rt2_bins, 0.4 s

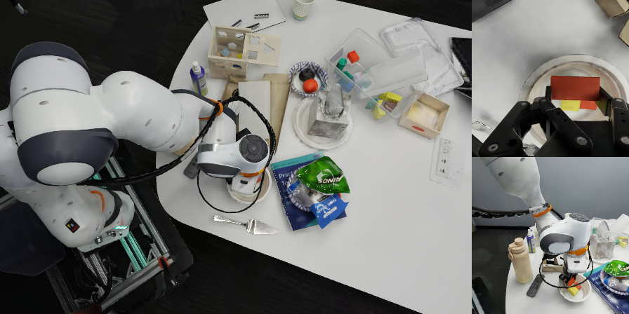R 431 -133 63, -1 5 -100, 100 -3 -1, 60. Camera 280 -306 1076, 15 23 -96, 84 -55 0

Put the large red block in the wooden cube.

0 129 119 126 171 125 128 198
